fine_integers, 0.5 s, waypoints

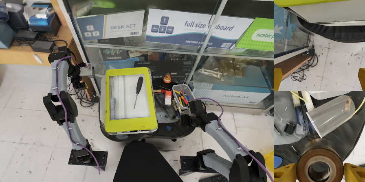R 224 -254 82, 36 3 -93, 2 -100 -3, 55. L 401 358 211, 23 -33 -91, -97 -14 -20, 93. Camera -154 29 995, 53 3 -85, 5 -100 0
22375,-25389,8201,-30579,-288,-5763,5456,40062,35754,21122,22181,-19962,6155,9269

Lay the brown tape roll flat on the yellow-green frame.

22758,-18168,21091,-30290,-3854,-5105,1343,40061,35755,21127,22189,-19978,6151,9299
